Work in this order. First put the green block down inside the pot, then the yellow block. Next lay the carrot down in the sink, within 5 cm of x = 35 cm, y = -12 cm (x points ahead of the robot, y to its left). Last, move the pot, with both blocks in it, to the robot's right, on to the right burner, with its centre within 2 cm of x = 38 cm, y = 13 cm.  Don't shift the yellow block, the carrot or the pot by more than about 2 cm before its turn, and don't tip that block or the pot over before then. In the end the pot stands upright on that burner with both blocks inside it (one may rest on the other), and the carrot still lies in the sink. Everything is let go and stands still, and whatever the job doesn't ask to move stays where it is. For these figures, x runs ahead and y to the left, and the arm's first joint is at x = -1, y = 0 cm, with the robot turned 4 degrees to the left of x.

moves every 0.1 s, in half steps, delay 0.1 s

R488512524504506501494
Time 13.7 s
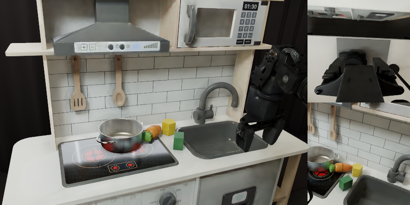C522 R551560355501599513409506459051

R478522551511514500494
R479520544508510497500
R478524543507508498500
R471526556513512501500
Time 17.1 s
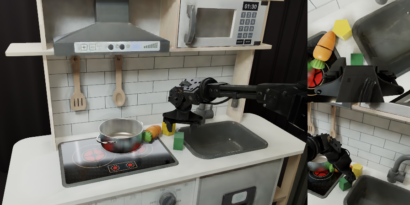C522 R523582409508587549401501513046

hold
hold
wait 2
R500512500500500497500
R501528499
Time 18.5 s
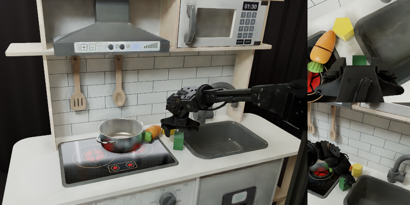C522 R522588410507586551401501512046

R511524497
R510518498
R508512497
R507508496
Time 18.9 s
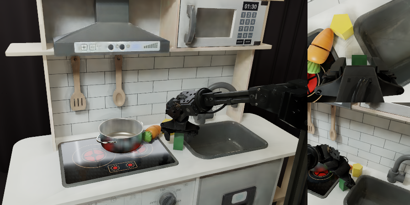C522 R522590411508586551401502512046

R507508496
R506508497
R506508497
R506504497
R503502497
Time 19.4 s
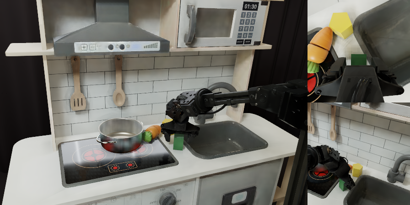C522 R522591410508586550401502512046

R501502499
hold
hold
R500500500501500501466
R500500500501500501466
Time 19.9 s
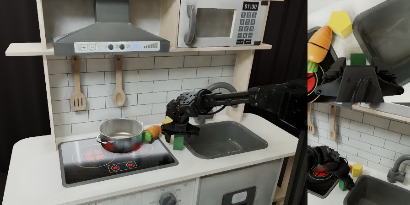C522 R522591410508586550401502512034

R501500501499502501479
R501498501500502500487
R500498500500500500487
R500498500500500500487
R493464502500500500490
R484426502501500501490
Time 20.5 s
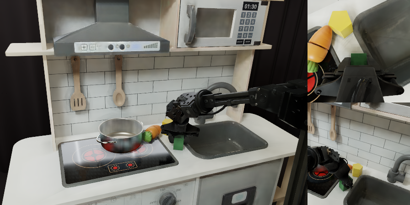C522 R523590410509586549401504512026

R446414506
R411416508503496506490
R398448507501492504490
R405482506497492500490
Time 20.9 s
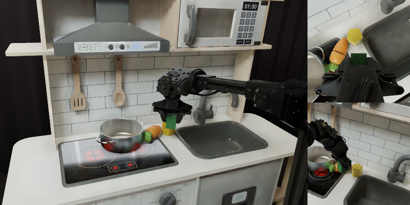C522 R512574412508585552401501513026

R414494505497494497490
R439498502
R441496501
R441490504
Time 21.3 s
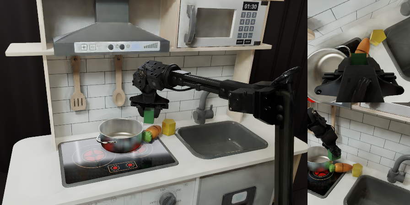C522 R500573414508586550401502512026

R435492504500496500490
R443498498
R459498499
R467504499
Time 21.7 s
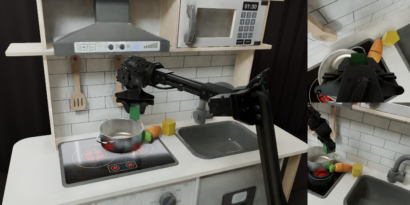C522 R491571415507586550401502510026

R472508500
R476510499
R479508499
R480506497
